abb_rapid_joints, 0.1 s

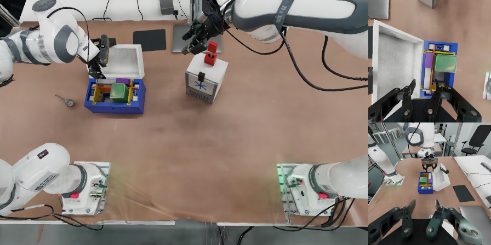R joints 6 11 40 -106 40 142 -71, 462 40 392, 0 71 -70, 100 -3 -3, 58. L joints 45 -7 -55 -137 -11 135 83, 481 429 202, 3 -5 -100, -100 -9 -2, 55. Camera -16 32 933, 31 2 -95, 0 -100 -2
T_ROB_R: MoveAbsJ [5.9,11.0,40.2,-106.2,40.2,142.0,-70.5], vmax, fine, tool0;
T_ROB_R: g_MoveTo 58.5;
T_ROB_L: MoveAbsJ [44.9,-6.7,-54.6,-137.1,-11.4,134.9,82.8], vmax, fine, tool0;
T_ROB_L: g_MoveTo 55.3;

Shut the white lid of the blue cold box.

T_ROB_R: g_MoveTo 57.7;
T_ROB_L: MoveAbsJ [46.3,-9.8,-54.2,-130.3,-13.9,126.8,72.6], vmax, fine, tool0;
T_ROB_L: g_MoveTo 55.5;
